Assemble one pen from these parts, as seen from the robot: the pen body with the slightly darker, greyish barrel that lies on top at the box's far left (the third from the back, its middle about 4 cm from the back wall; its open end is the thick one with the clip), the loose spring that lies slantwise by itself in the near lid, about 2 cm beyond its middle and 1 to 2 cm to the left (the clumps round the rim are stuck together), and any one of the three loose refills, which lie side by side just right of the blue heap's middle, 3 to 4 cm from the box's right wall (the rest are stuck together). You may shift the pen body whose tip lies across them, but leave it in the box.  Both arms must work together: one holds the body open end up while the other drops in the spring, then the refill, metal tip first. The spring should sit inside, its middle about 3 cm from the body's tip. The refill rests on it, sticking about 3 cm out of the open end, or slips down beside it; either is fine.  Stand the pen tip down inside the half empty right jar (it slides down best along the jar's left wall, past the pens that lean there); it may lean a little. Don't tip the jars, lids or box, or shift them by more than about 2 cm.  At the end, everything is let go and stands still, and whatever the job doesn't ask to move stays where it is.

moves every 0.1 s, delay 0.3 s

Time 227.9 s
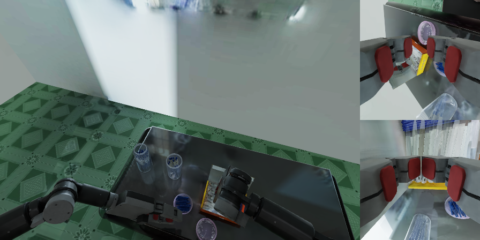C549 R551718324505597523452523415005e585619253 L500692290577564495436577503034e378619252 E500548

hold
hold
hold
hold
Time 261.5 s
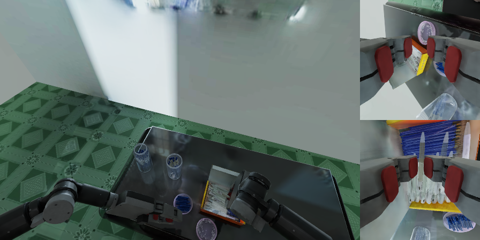C549 R565720317505598519452520415021e593623247 L500692290577564495436577503035e378619252 E500548

R504500498
R503500499
R502500499499500500500
R503500499
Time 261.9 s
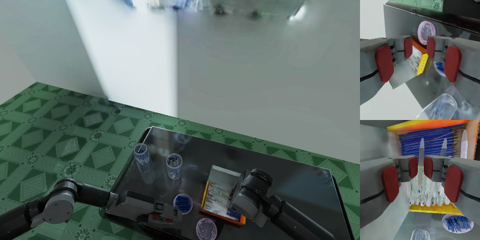C549 R567719316505598516452517414020e594623248 L500692290577564495436577503035e378619252 E500548

R502499499499500500500
R502500499
R502500500499500500500
R502500499
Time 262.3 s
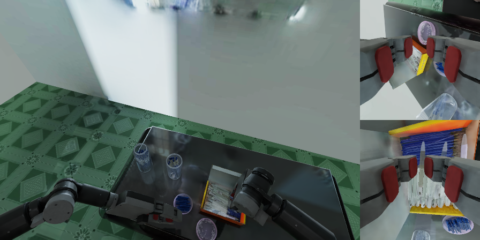C549 R569720316506599515452516414020e594622249 L500692290577564495436577503035e378619252 E500548

R502500500
R502500500499500500500
R502500499
R502499500
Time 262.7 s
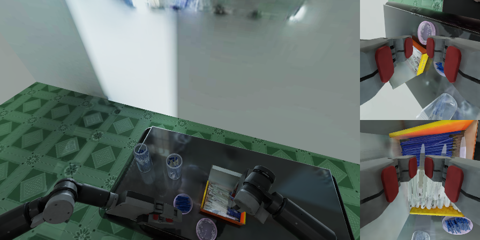C549 R569719315506599514452515414022e594622249 L500692290577564495436577503035e378619252 E500548

R502500499499500500500
R502500499
R502500500499501500500
hold
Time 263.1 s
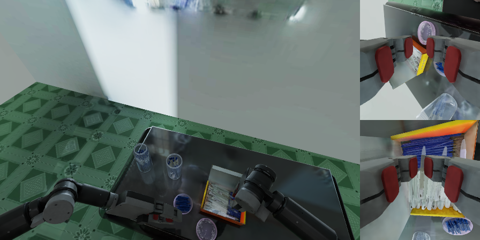C549 R570719315505599512452514413022e595622250 L500692290577564495436577503034e378619252 E500548

hold
hold
hold
hold
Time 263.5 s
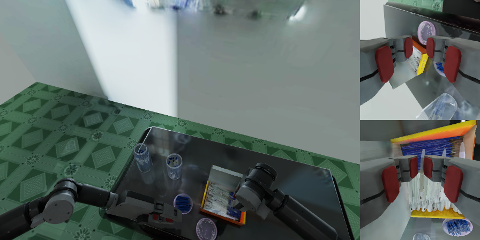C549 R571719315506599512451513414020e595622250 L500692290577564495436577503033e378619252 E500548

hold
hold
hold
hold
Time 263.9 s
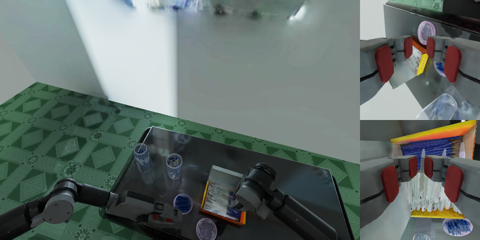C549 R571719315506599512451513414020e595622250 L500692290577564495436577503033e378619252 E500548

hold
hold
hold
hold
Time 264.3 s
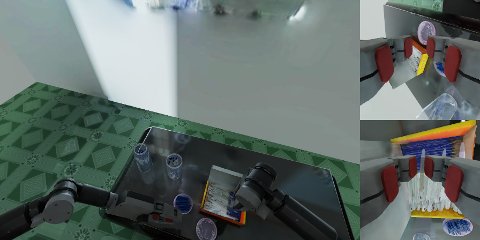C549 R571719315506599512451513414022e595622250 L500692290577564495436577503032e378619252 E500548

hold
hold
hold
hold
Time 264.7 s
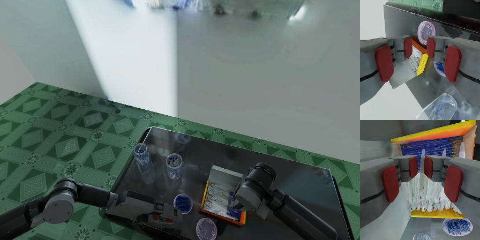C549 R571719315506599512451513414022e595622250 L500692290577564495436577503033e378619252 E500548

hold
hold
hold
hold
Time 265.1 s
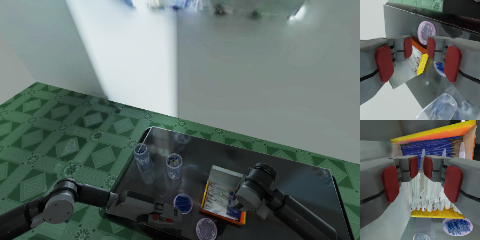C549 R571719315506599512451513414021e595622250 L500692290577564495436577503033e378619252 E500548

hold
hold
hold
hold
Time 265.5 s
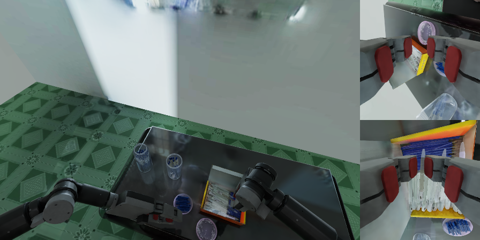C549 R571719315506599512451513414021e595622250 L500692290577564495436577503034e378619252 E500548

hold
hold
hold
hold
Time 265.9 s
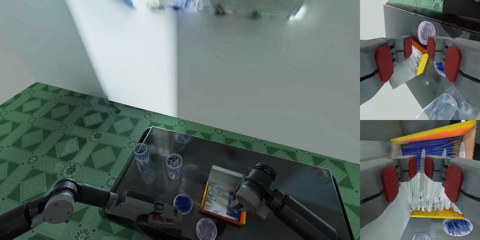C549 R571719315506599512451513414022e595622250 L500692290577564495436577503034e378619252 E500548

hold
hold
hold
hold
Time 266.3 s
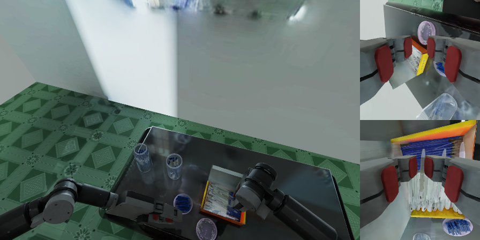C549 R571719315506599512451513414022e595622250 L500692290577564495436577503035e378619252 E500548

hold
hold
hold
hold
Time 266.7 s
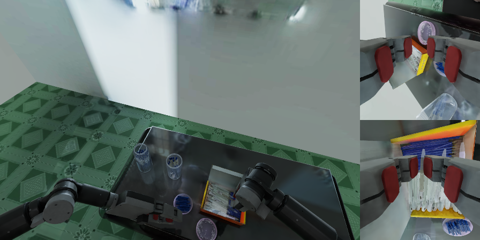C549 R571719315506599512451513414020e595622250 L500692290577564495436577503035e378619252 E500548

hold
hold
hold
hold
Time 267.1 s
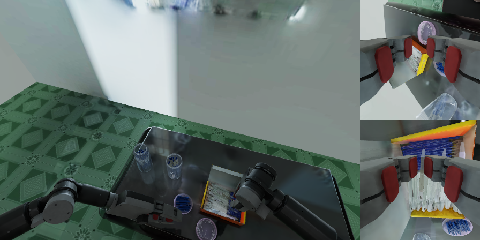C549 R571719315506599512451513414020e595622250 L500692290577564495436577503035e378619252 E500548

hold
hold
hold
hold
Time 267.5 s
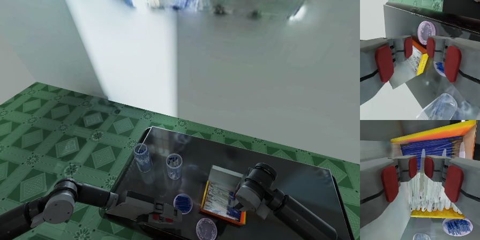C549 R571719315506599512451513414022e595622250 L500692290577564495436577503034e378619252 E500548

hold
hold
hold
hold
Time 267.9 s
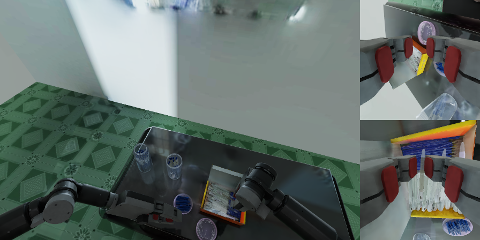C549 R571719315506599512451513414022e595622250 L500692290577564495436577503034e378619252 E500548

hold
hold
hold
hold
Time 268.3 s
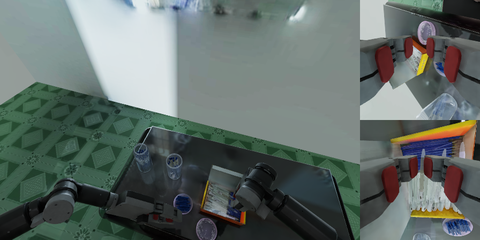C549 R571719315506599512451513414022e595622250 L500692290577564495436577503034e378619252 E500548

hold
hold
hold
hold
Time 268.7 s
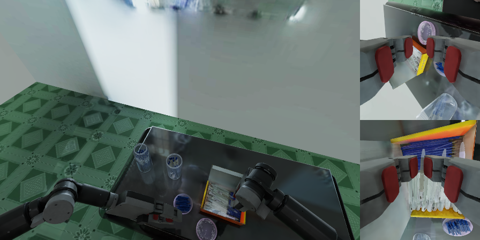C549 R571719315506599512451513414020e595622250 L500692290577564495436577503033e378619252 E500548

hold
hold
hold
hold
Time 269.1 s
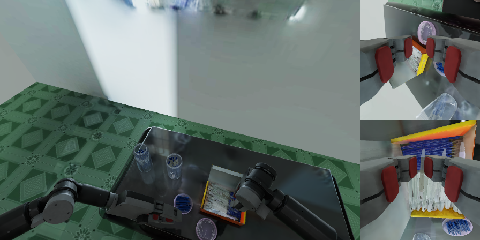C549 R571719315506599512451513414020e595622250 L500692290577564495436577503033e378619252 E500548

hold
hold
R500501500
R500502500
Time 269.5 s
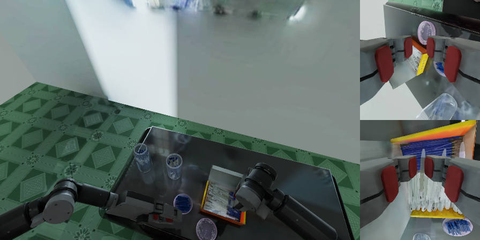C549 R571719315506599512451513414022e595622250 L500692290577564495436577503032e378619252 E500548

R500502500
R500503500
R500503500
R500502499
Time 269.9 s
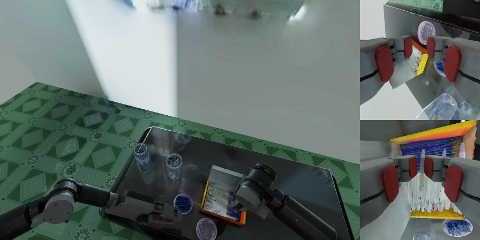C549 R571720315506599512451513414022e595622250 L500692290577564495436577503032e378619252 E500548

R500502499
R500503500
R500503500
R500503500
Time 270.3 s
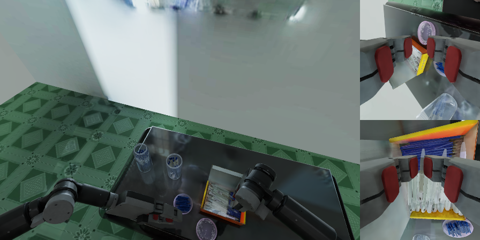C549 R571721315506599512451513414021e595622250 L500692290577564495436577503034e378619252 E500548

R500502500
R500502500
R500503500
R500503500
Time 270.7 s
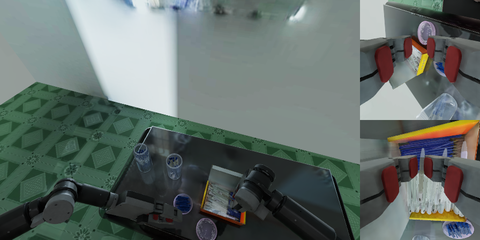C549 R571722315506599512452513413020e595622250 L500692290577564495436577503034e378619252 E500548

hold
R501501499
R501502500
R500503500
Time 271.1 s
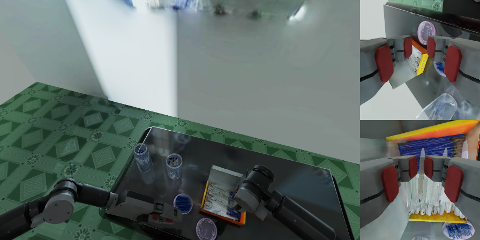C549 R571723315506599512452513413021e595622250 L500692290577564495436577503034e378619252 E500548

R500502500
R500502500
R500502500
R500503500
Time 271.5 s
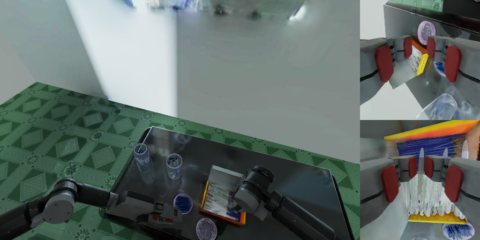C549 R570723315505599512452513413022e595622250 L500692290577564495436577503034e378619252 E500548

R500502500
hold
hold
hold
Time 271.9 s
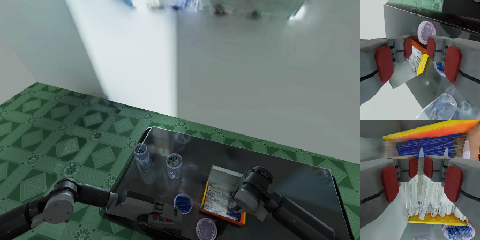C549 R571724315506599512452513413021e595622250 L500692290577564495436577503035e378619252 E500548

hold
hold
hold
R500500500500500500494
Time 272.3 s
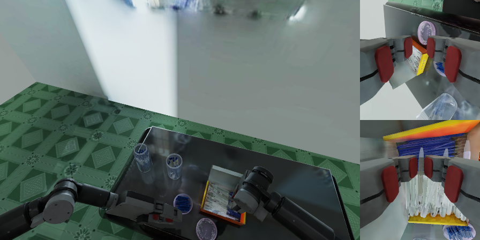C549 R571724315506599512452513413021e595622250 L500692290577564495436577503035e378619252 E500548

R500500500500500500494
hold
hold
hold
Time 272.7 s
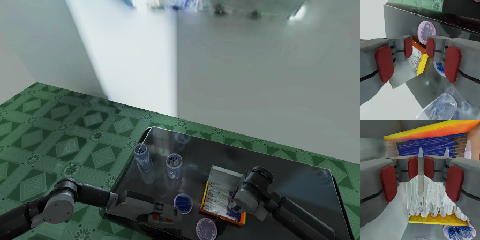C549 R571724315506599512451513414015e595622250 L500692290577564495436577503035e378619252 E500548

hold
hold
hold
hold
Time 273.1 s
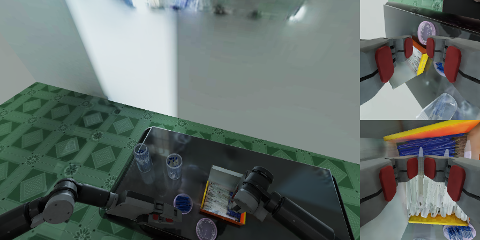C549 R571724315506599512451513414015e595622250 L500692290577564495436577503034e378619252 E500548

hold
hold
hold
hold
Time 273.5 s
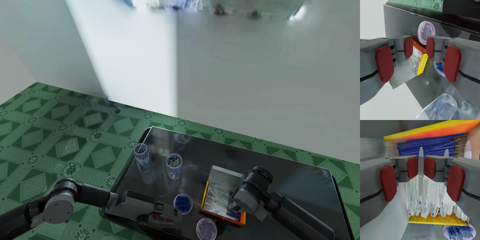C549 R571724315506599512451513414015e595622250 L500692290577564495436577503034e378619252 E500548

hold
hold
hold
hold
